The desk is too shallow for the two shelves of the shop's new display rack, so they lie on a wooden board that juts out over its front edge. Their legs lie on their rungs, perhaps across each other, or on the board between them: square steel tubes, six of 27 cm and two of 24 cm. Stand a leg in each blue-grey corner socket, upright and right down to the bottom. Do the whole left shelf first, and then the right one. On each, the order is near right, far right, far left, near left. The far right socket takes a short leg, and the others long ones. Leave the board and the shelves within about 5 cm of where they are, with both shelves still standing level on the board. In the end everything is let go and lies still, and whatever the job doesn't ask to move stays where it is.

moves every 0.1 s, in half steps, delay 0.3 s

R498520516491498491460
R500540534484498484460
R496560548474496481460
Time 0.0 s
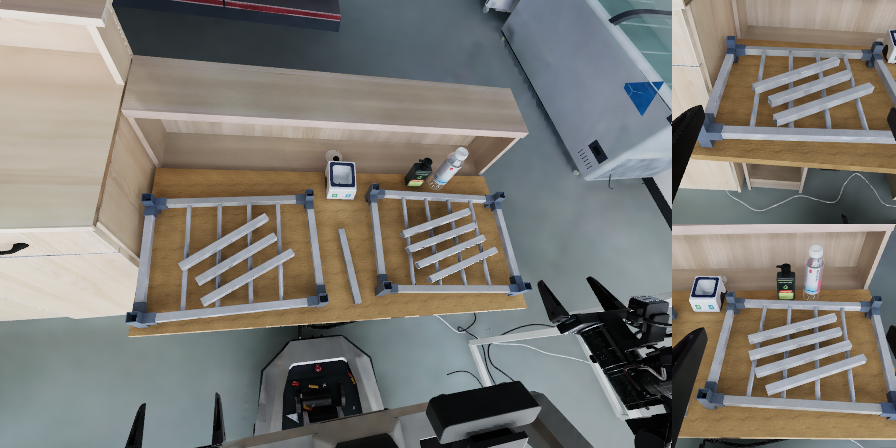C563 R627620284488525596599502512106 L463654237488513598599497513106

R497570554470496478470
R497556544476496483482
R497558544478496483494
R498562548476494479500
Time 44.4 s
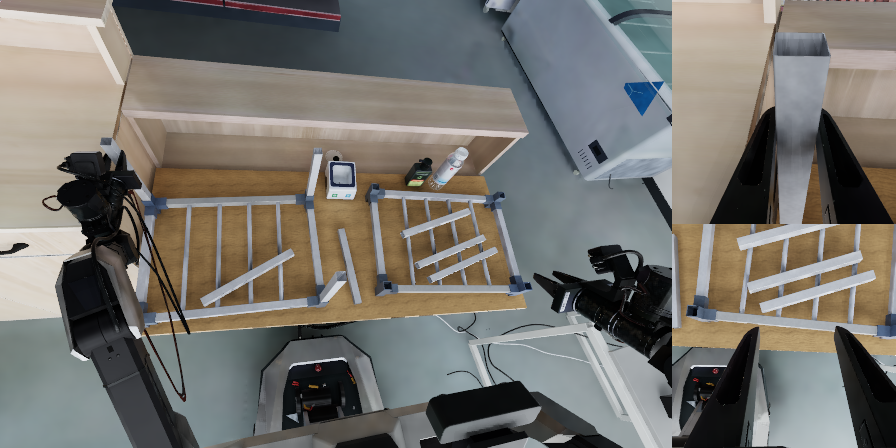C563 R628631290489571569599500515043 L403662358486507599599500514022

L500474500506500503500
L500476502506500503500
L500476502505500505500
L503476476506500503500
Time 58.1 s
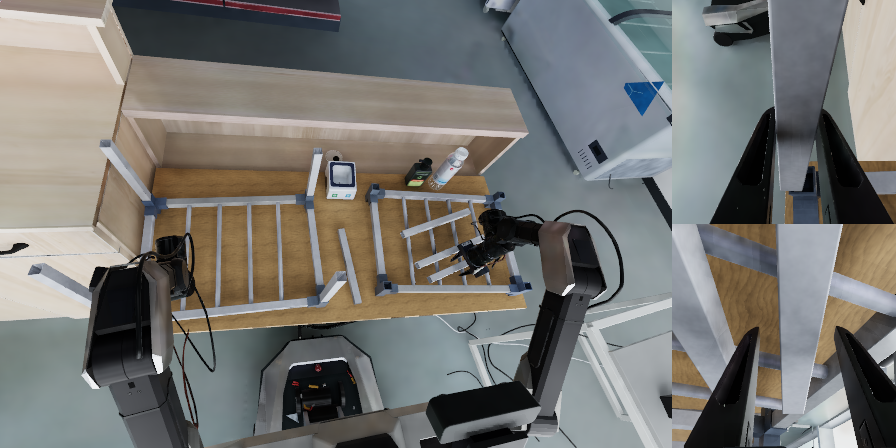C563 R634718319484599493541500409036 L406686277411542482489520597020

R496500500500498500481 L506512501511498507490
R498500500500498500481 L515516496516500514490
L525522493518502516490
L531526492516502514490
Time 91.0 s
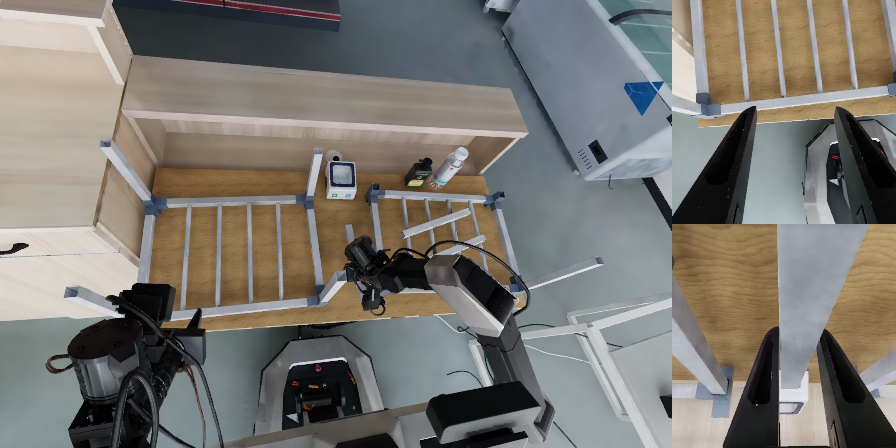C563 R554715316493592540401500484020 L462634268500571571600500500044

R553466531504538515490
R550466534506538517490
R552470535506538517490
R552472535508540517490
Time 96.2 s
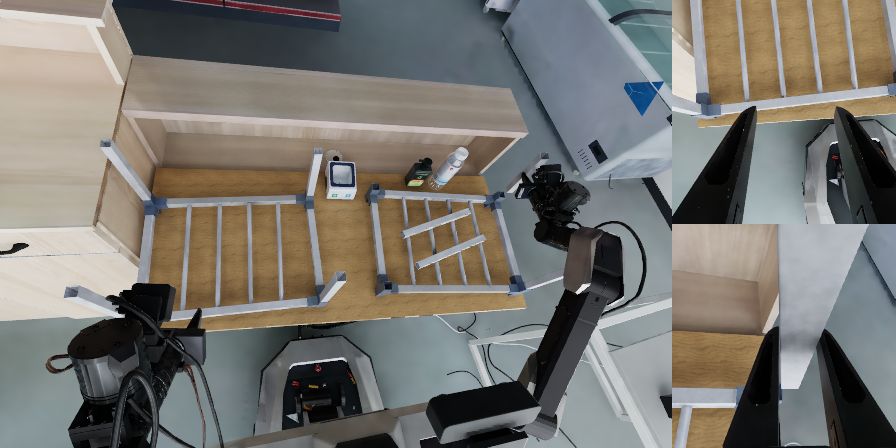C563 R679672384509527596596471499020 L462634268500571571600500500044

R506500501
hold
R498498502
R498496502
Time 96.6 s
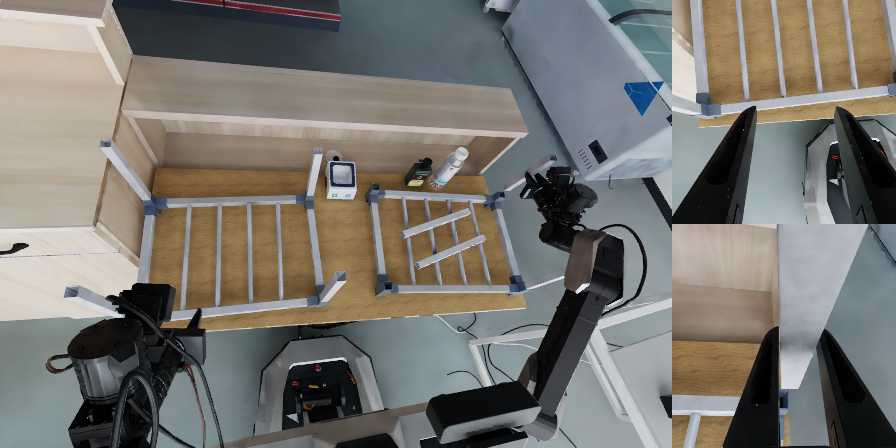C563 R682672384502524597598481503020 L462634268500571571600500500044

R498494502
R498496502
R498496502
hold
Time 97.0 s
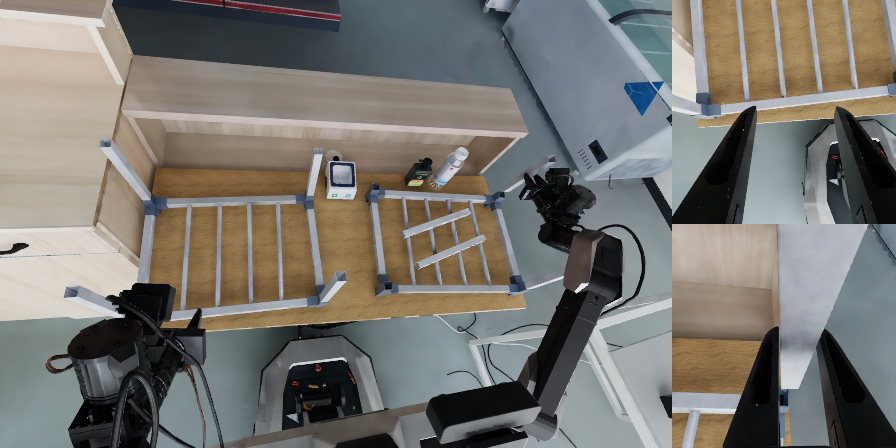C563 R682674384502525597598481503020 L462634268500571571600500500044

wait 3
R500506496
R501512492
R501526492
R501540494
R500542496
R499542494
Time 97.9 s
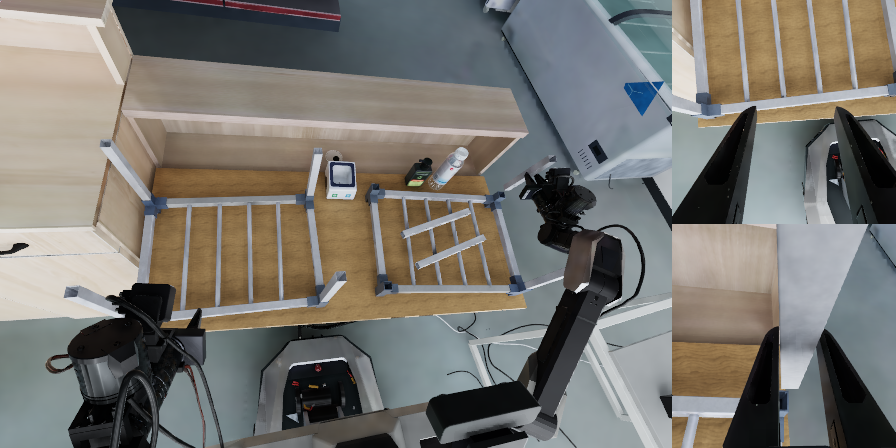C563 R682673384501523597598481503020 L462634268500571571600500500044

R499532492
R499520490
R496516483
R493514479
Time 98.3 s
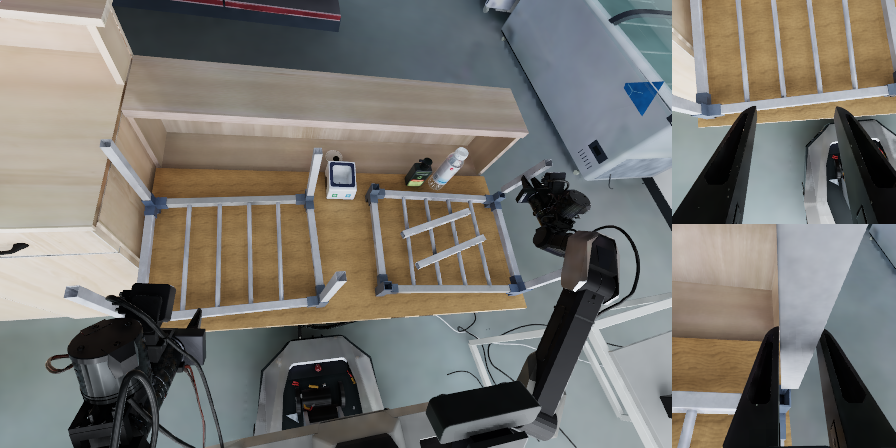C563 R682676384501521598598480503020 L462634268500571571600500500044

R487516474
R483514476
R480514479
R478514483
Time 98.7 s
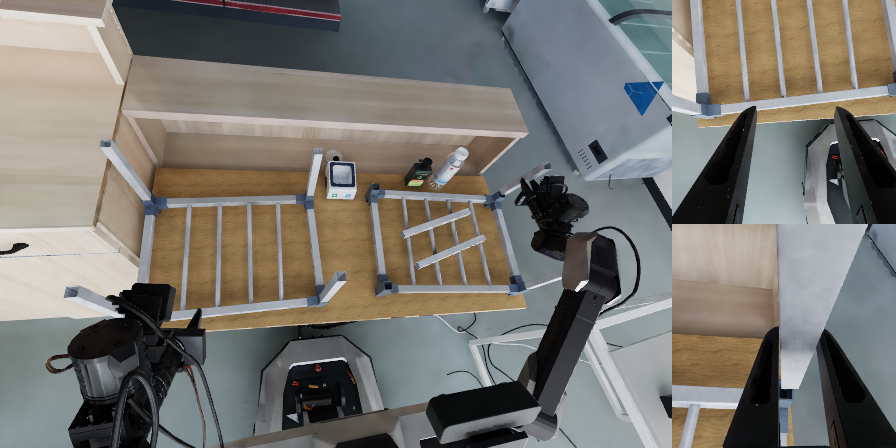C563 R681677381502521598598480503020 L462634268500571571600500500044

R490516497491502505490
R501522506485500510490
R514522518480500518490
R521520523479498520490
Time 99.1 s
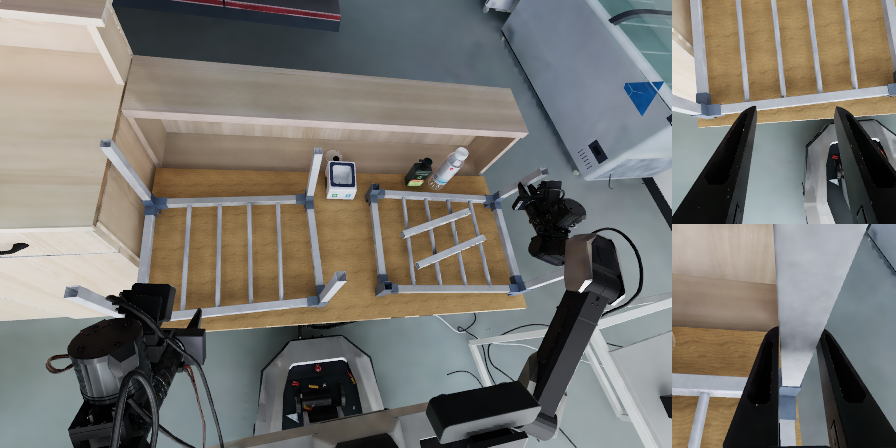C563 R679678378502521598598480502020 L462634268500571571600500500044

R514516514486498512490
R512522514489500511490
R512522516487500510490
R514520518489500509490
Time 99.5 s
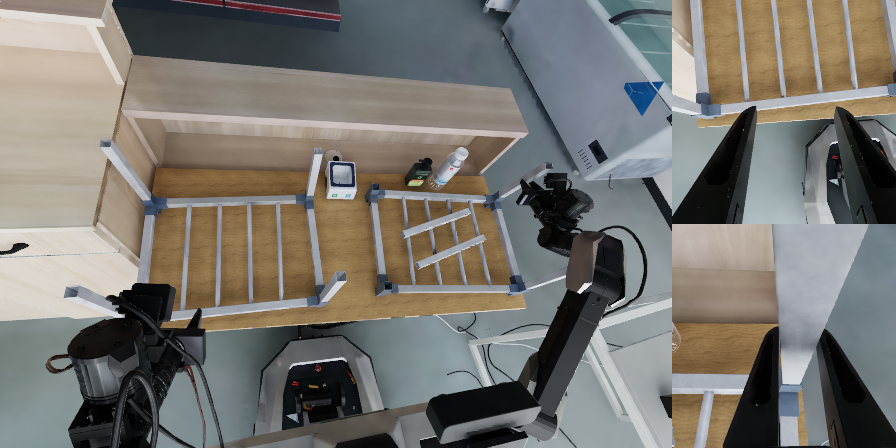C563 R682678382500531595599489504020 L462634268500571571600500500044

R512516514491500507490
R507516507493500505490
R505518507496500503490
R507524507494500503490
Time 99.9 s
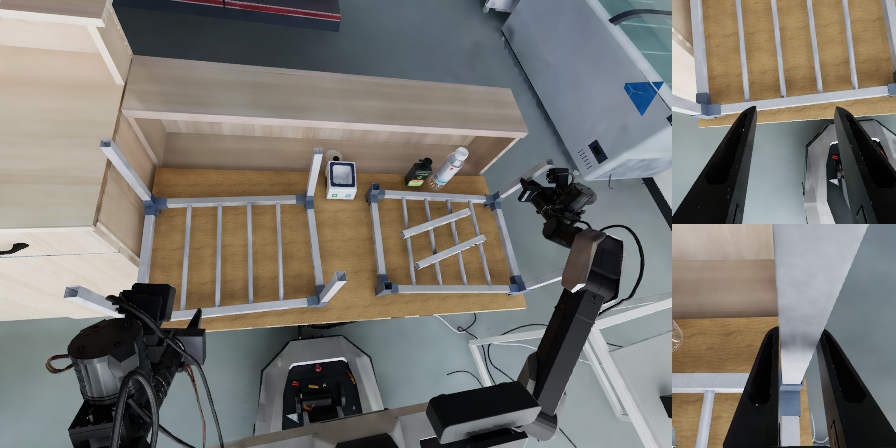C563 R684680384498537593600495504020 L462634268500571571600500500044

R509528507494500503490
R509530507493500505490
R506530503494500503490
R504526500
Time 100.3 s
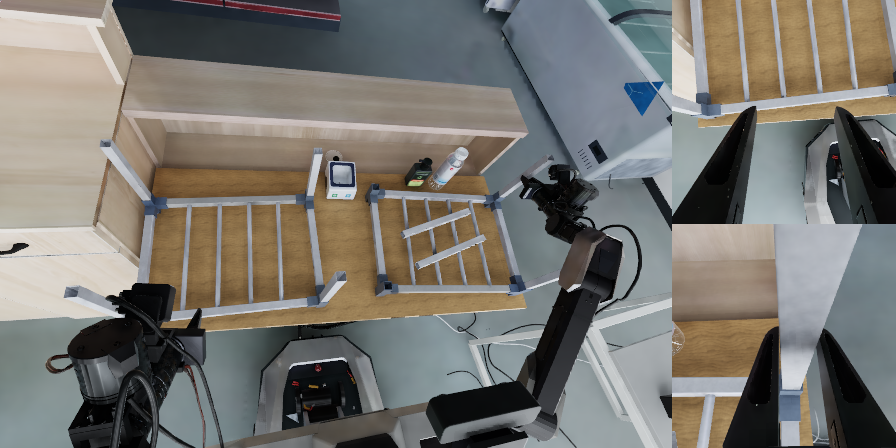C563 R685681387496539592600497505020 L462634268500571571600500500044

R504516499
R502510498
R502510496
R502510496
